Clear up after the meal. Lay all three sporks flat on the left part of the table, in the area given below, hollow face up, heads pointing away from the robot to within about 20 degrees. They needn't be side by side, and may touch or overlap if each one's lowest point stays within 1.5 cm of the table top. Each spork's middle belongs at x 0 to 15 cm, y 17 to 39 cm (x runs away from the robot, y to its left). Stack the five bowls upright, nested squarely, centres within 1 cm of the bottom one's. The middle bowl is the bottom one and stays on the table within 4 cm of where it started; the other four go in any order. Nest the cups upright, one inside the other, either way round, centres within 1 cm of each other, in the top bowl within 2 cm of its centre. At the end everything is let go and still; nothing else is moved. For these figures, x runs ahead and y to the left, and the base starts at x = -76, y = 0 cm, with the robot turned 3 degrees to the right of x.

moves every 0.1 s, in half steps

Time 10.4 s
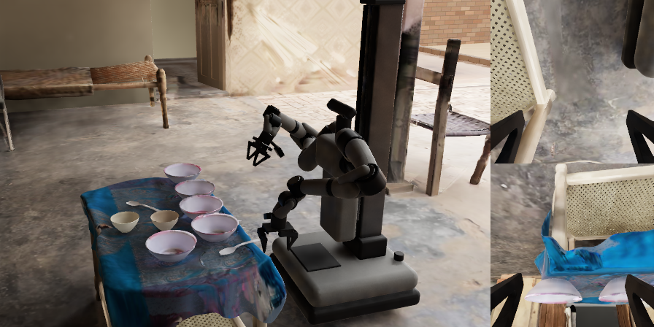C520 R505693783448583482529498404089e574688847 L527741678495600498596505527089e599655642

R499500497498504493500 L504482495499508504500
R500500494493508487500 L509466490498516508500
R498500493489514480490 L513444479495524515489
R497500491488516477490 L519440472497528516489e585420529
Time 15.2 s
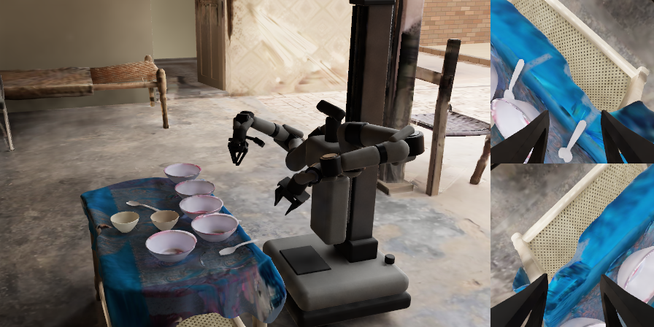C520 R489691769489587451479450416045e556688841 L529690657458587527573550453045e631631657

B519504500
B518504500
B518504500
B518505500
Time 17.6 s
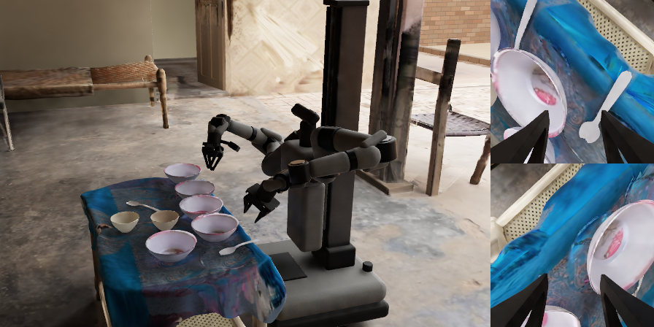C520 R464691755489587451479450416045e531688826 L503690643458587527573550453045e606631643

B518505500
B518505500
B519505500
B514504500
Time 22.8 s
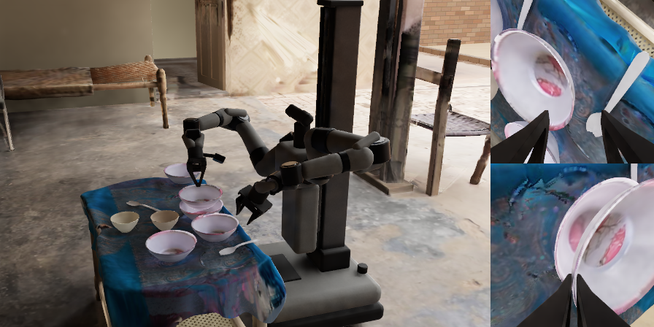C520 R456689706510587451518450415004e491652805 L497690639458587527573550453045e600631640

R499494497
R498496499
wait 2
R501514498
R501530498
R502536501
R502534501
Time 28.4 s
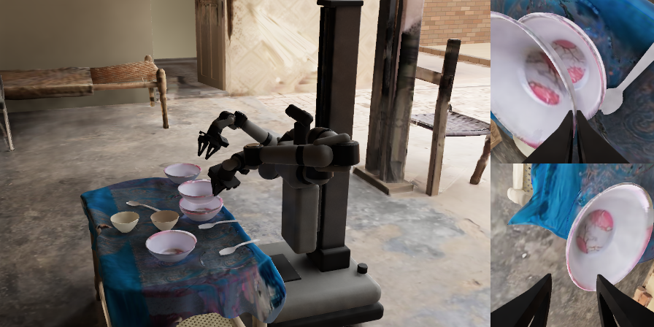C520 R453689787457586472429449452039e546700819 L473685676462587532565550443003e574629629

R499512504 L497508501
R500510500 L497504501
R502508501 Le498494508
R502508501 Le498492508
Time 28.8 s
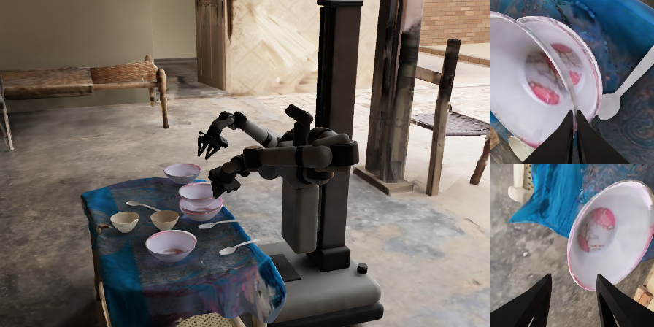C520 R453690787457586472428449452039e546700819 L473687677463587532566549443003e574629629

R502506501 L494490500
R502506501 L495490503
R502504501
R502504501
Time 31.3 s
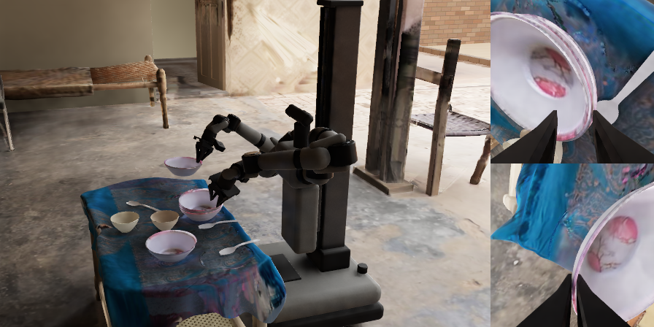C520 R449691777462587468433450445004e538699820 L473693677462586533565550443031e573629629

R505454443499478502497 L511472493
R507454437500476500497 L512464489
R504470459500484500497e476468509 L510484487
R503476457499484502497e479466508 L506484466498498499500
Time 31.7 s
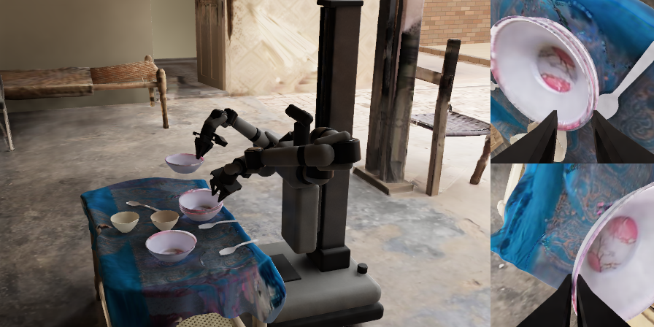C520 R450684767466587465441451436004e531693822 L474688676461586534564551443031e575628631

R505476443497480501497 L507478445498496499500
R507472431500474500497 L504474428498492499500
R506474433499474502497 L499488429499494497500
R506476435497474503497 L492500426
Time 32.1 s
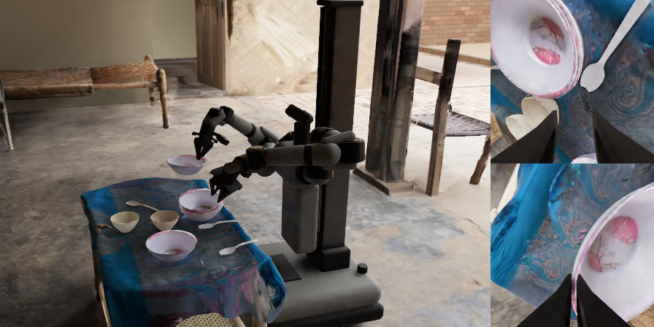C520 R452681756472587460450451428004e525687823 L474683665460586532565551443031e579628631

R506482435497476501497 L488508423501494498500
R502486454497484501497 L495512448
R504488453497482503497 L495510450501496498506
R505490445497478501497 L492508439499498497506
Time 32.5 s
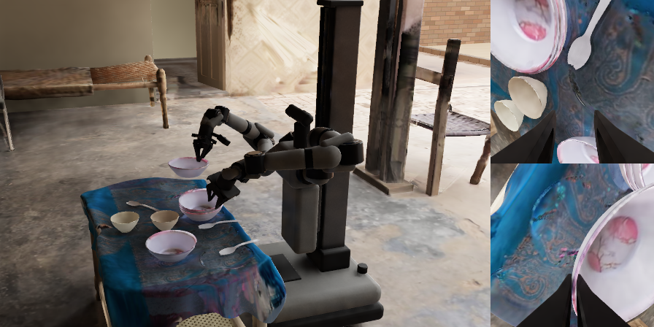C520 R453679744479587456462451422004e519681822 L472683651460586532567551446034e577629630

R508492433497476501497 L486510418498494499500
R504490453497484501497 L493510448
R505492456497482501497 L493510454501496498500
R505492443497478501497 L490506445
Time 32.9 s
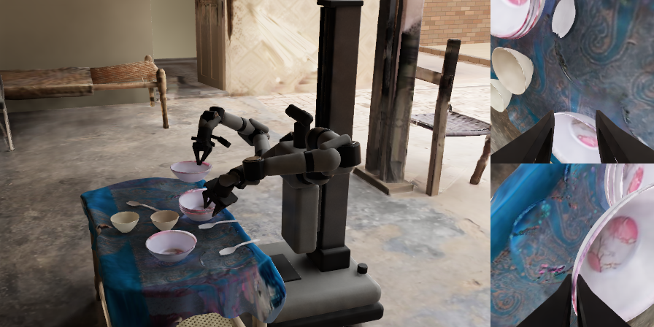C520 R455679734485587453473451417004e513674821 L470684639459586530568551448036e575630628

R506492433497476501497 L488508423501494498500
R507492452497482501497 L493512448
R506492454497482501497 L493512454499498497500
R505492443497480501497 L490510445499498497500
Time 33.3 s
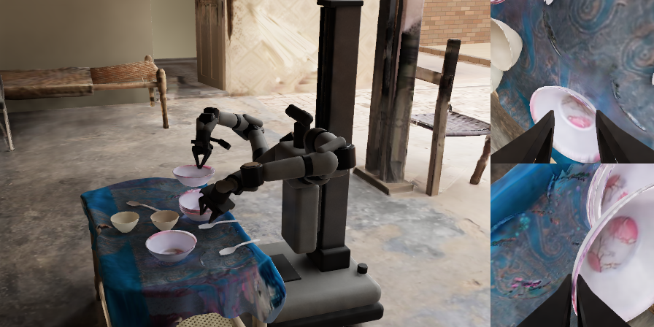C520 R456679724491587452484451414004e507667818 L468684627458586529570551450036e571632627

R508494433498476499497 L488510425499494497500
R507492452498482499497 L495514450
R505496458498484499497 L495516455499498497506
R506498454496484501497 L494512452501500498506
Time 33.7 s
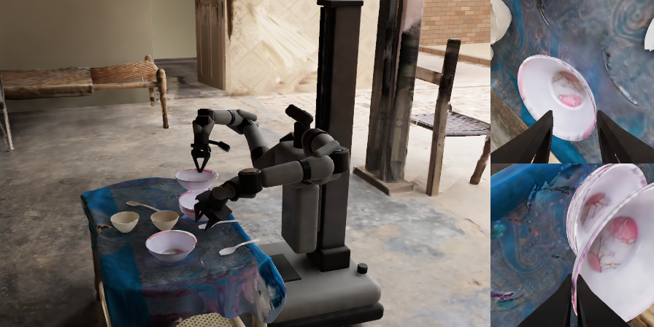C520 R457679716497587451494451413004e501659814 L466685617457586528571552451038e566633625

R506500454497484501497 L494510446501496498500
R503500463498486499497 L495514461
R501498471498490499497 L496512472
R500498479498494499497 L499510483
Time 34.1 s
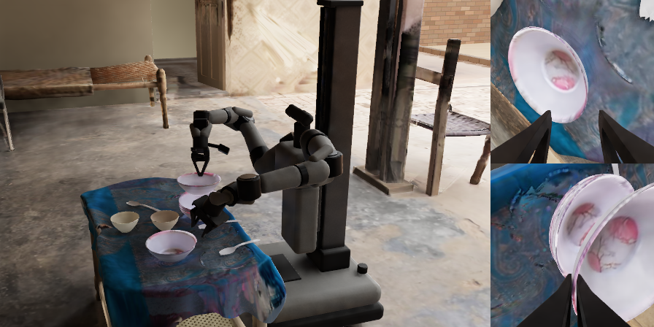C520 R458680708502587451503451413004e496654810 L464685607456585528571552453041e561636623

R502504488 L499516489499498496500
R498508493 L495518494
R499512496 L496518492
R499512496 L498518493
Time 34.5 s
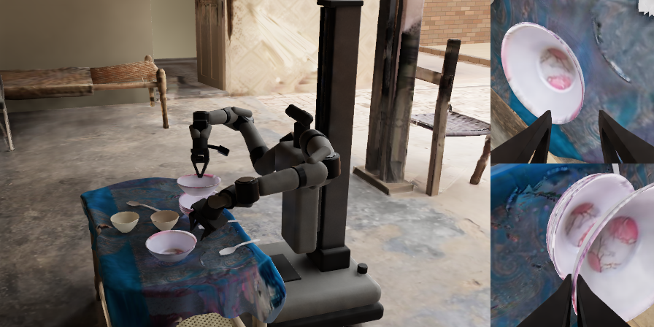C520 R458681707502587451504451413004e496654809 L463687606457586527572551453041e559637623

R502512494 L496516492
R502512494496498499497 L495514494
R502514494 L495512496
R502510494 L495510496
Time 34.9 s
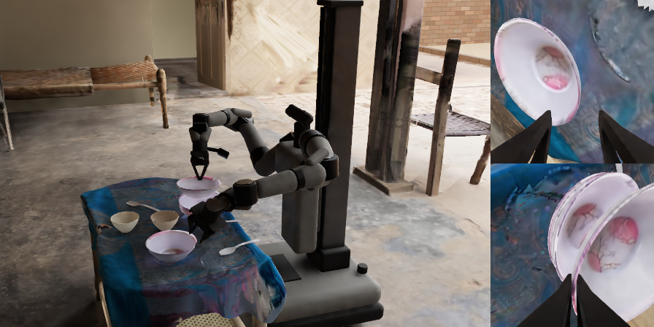C520 R457684707502587451504450413004e496655809 L462689606457586527573551453041e558638622

R504504495 L497508497
R503502497 L501506498
R501500496 L501504498
R501500496 L501504498
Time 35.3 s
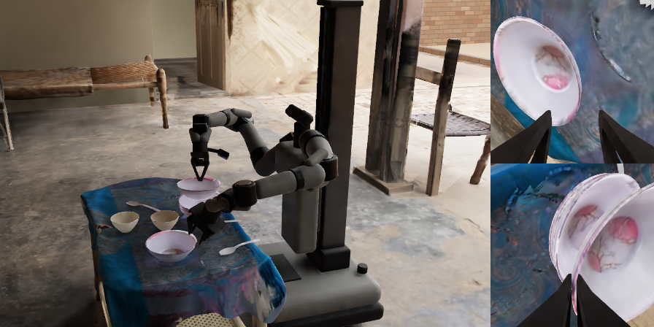C520 R458684707502587450504450413004e496655809 L462690606457586527572551453041e557638622

R501500496 L503504497
L503504499
hold
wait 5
R505514497
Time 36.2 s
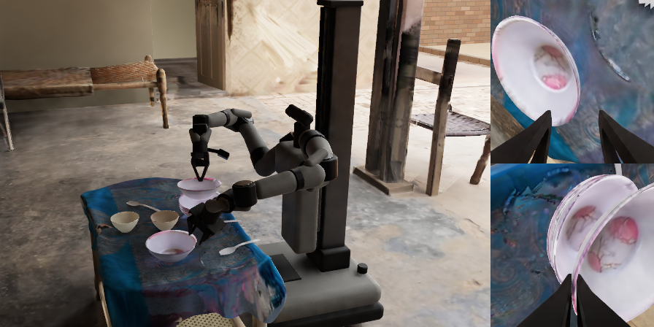C520 R458684706502586450504450414004e496655809 L462690605457586527573550453041e557638622

R509530497
R511536499
R504528499
R498512499 L491522503
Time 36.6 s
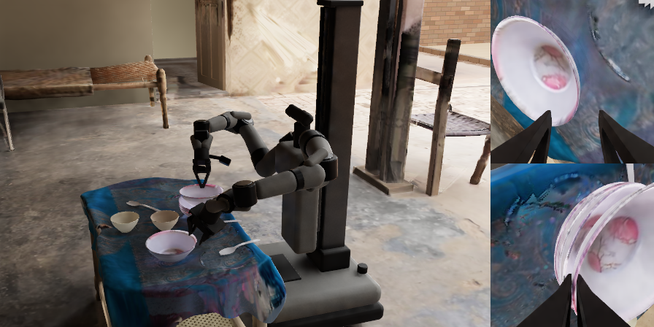C520 R459691706503587450505450413004e496657810 L462690605457586527572551453041e557638622

R498506499 L481546507
R498502499 L477554514
L478552518
Re502490501 L483532514500500500487
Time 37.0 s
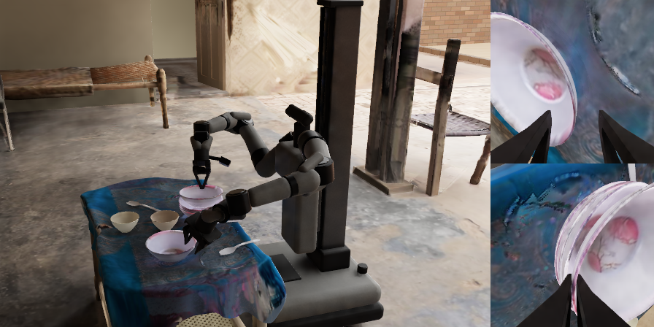C520 R459692706504586450504450414004e496657810 L458699607457586527573550453038e554641621

Re502488501 L488522511500500500487
R499494502501500503529 L494510506500500500465
R497488501499500502529 L495504503500500500472
R499494502500500500521 L497502503500500500487
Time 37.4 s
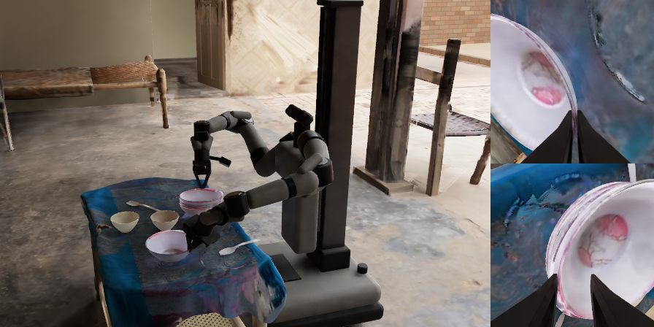C520 R460692706503587450505450414029e496656810 L457701607457586527573550453004e554642621

L497502503
R499482510 L497484503
R498468518 L497464503
R484452543502506501500 L503438530
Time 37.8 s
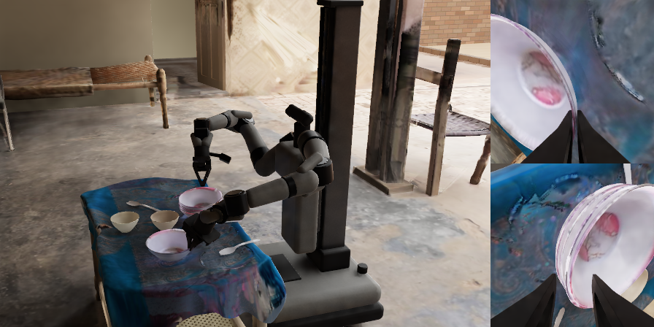C520 R460689707503586450505450414031e496656810 L458700608458587527573549453004e554641621

R477446562502510501500 L508414555499504502497
R465462566502512501500 L509418566499506504497
R459482563502514501500 L512436550
R463496560504514499500 L516450549500500500497
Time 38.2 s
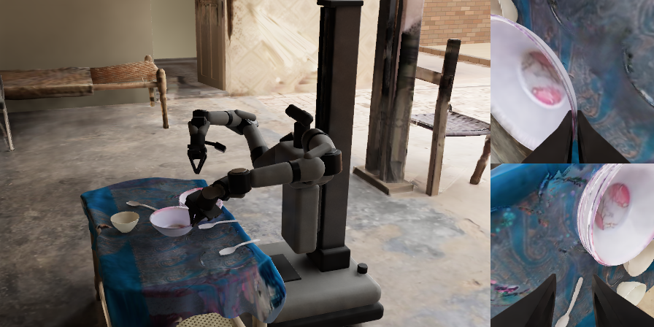C520 R453681719499587451498451413031e501660815 L459686620458586528571551451004e560635624

R478498537503508499500 L509468532
R476498537503510499500 L508468534499502502497
R468498549504512499500 L512468548
R458494562504516499500 L515458567499504502497
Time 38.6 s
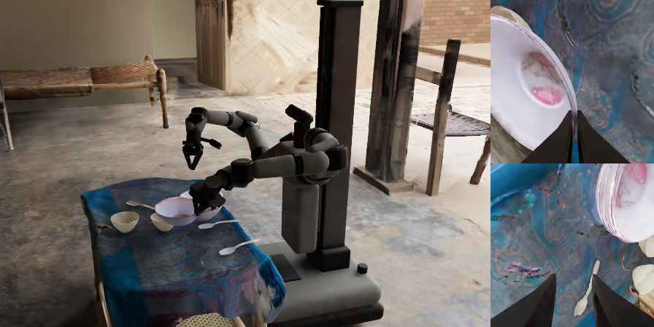C520 R447680730495588453489453412031e503663817 L462680631459587529570550450004e565631626

R474496538503510499500 L509470538
R477496535503508499500 L511480537499502502497
R468498549504510499500 L516484551
R458496560504514499500 L519480575500506500497
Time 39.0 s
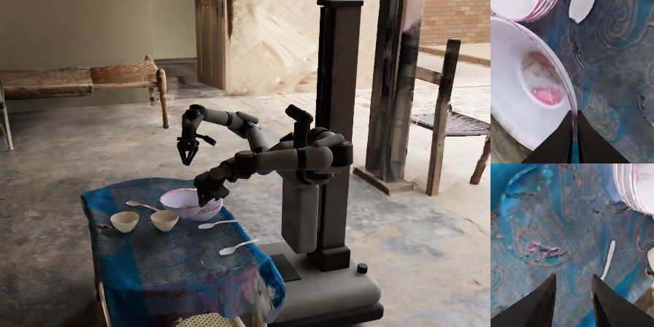C520 R440679739492589456482455413031e504665817 L464678642460587530569550448004e570629628

R476498536502510501500 L507480544
R478496535502508501500 L509488538
R470496549504512499500 L513494552500500500497
R460494561505516497500 L520492577502506501497
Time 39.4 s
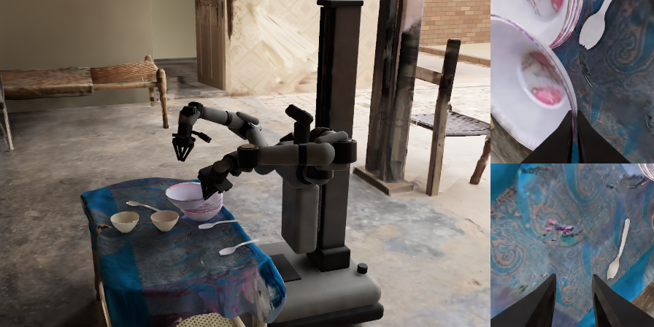C520 R434678748488590458475456414031e505666818 L467677652461587530568550446004e573628630

R476498536503508499500 L509490545
R477498535503508499500 L508490540499502502497
R469498547504510499500 L512494554500502500497
R457496562504514499500 L517494579502506501497
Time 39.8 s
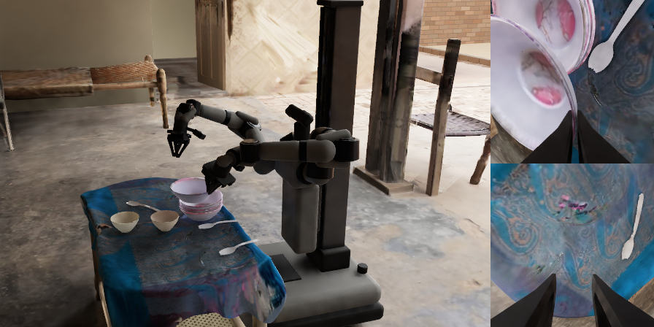C520 R428677757485590460468457416031e504666818 L469676663462587531567549444004e574627631

R477498535504508499500 L508492547
R480498529504508499500 L508498540
R477498533505508497500 L509502545502500501497
R473498540505510497500 L512502554502506501497
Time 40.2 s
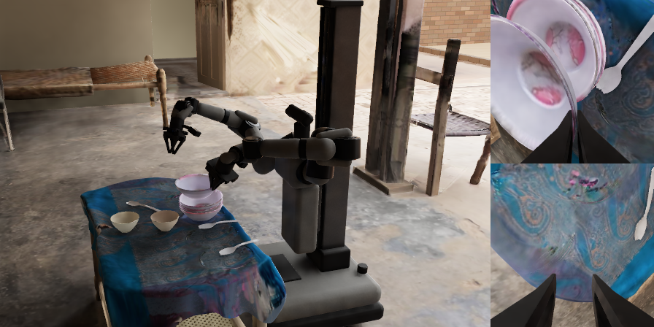C520 R423677764483591462461459417031e504665818 L472677672462587532566550444004e575626632

R480498531504506499500 L507498538
R485498521504504499500 L506500529
R488500519 L504506522
R491500516503502499500 L501510511
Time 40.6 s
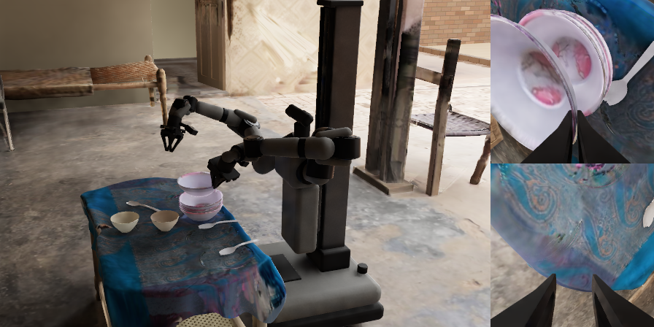C520 R420676769482592464458460418031e503664817 L472678676462586533565550444004e575626632

R492500512503502499500e499482502 L499512504
R493500510e499482502 L499512504
R495488503501500503500 L501512504
R496486501 L501512504
